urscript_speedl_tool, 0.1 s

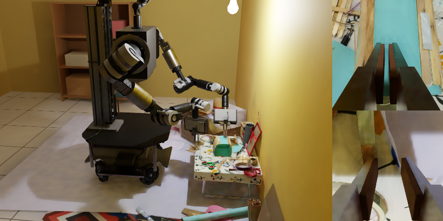R 201 900 1899, 9 98 19, -90 0 43, 20. L 364 811 1781, -7 77 -64, -100 0 10, 3. Base. Camera 914, 0 34 94, 100 0 0

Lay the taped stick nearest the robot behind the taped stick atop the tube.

speedl(in_tool([0.006, 0.015, 0.006, -0.03, 0.02, 0.02]), a=5) # right
rq_move(185) # right
speedl(in_tool([0.000, 0.000, 0.000, 0.00, 0.00, 0.00]), a=5) # left
rq_move(245) # left
set_base([0.002, 0.000, -0.01])
